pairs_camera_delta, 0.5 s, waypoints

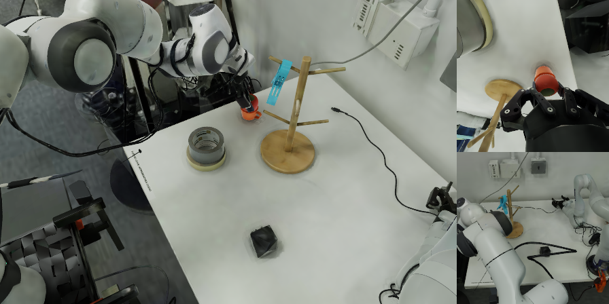R 68 -157 1150, 39 58 71, 3 -78 62, 54. Camera 865, 0 -62 -78

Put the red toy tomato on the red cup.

position x=+1 y=+0 z=-2 rotation rx=+0.0 ry=+0.1 rz=-0.1 grip=+33
